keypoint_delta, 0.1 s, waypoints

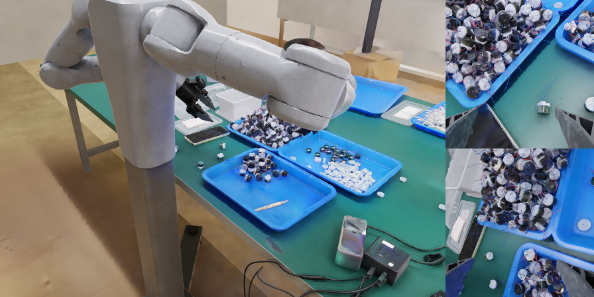R 194 476 961, -23 67 70, 67 63 -39, 66. L -41 529 1116, 68 73 11, -9 23 -97, 65. Camera 651, 0 51 86, 100 0 0

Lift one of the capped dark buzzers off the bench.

R496504510499497499487495506 L502502490494503503499504492
